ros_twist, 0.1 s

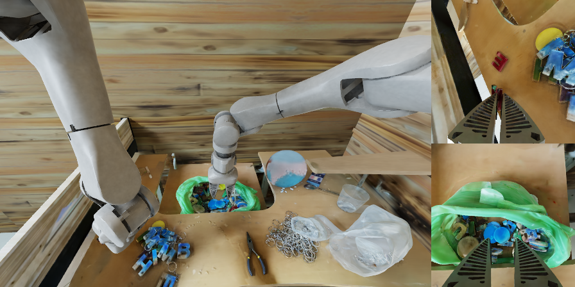R 366 8 91, 14 3 -99, 0 -100 -3, 48. L 181 351 117, 31 53 -79, -41 -68 -61, 9. Base. Camera -114 22 645, 84 1 -54, 1 -100 0

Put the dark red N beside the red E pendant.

right_twist: {linear: {x: 0.012, y: 0.053, z: 0.019}, angular: {x: 0.08, y: -0.05, z: 0.06}}
right_gripper: {position: 0.049}
left_twist: {linear: {x: 0.007, y: -0.003, z: -0.031}, angular: {x: 0.02, y: 0.00, z: -0.05}}
left_gripper: {position: 0.000}
cmd_vel: {linear: {x: 0.000, y: 0.000}, angular: {z: 0.00}}
